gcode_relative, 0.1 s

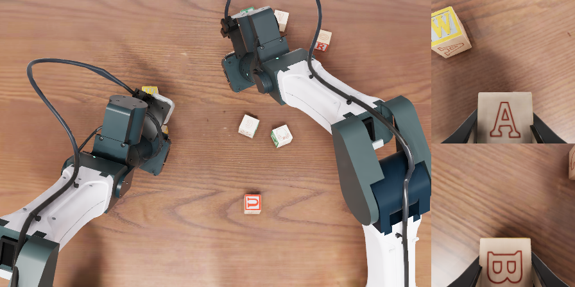R 491 -24 29, 50 27 -82, 46 -89 -1, 29. L 330 133 44, 54 -25 -80, -41 -91 1, 30. Camera 26 37 894, 32 -2 -95, 0 -100 2

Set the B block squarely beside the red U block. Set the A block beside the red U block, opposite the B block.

T1 G91 G1 X-1.0 Y-1.3 Z2.1 A0.2 B-0.2 C0.2 S8.8
T2 G91 G1 X0.1 Y-0.5 Z-0.7 A0.1 B-0.1 C-0.3 S8.3
